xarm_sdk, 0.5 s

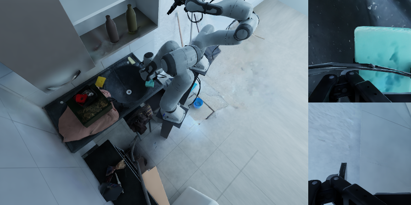R 353 -367 418, 52 -1 -85, 0 100 -1, 87. L 279 140 70, -3 4 -100, -92 -39 1, 66. Camera -108 773 1307, 18 -34 -92, -88 -47 0
right.set_servo_cartesian([353.0, -366.6, 417.5, -179.1, 31.3, -179.7])
right.set_gripper_position(847)
left.set_servo_cartesian([278.8, 140.2, 70.1, 179.6, 2.8, -67.1])
left.set_gripper_position(641)

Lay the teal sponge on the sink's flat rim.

left.set_servo_cartesian([262.4, 134.2, 24.7, 179.7, 2.4, -66.8])
left.set_gripper_position(245)
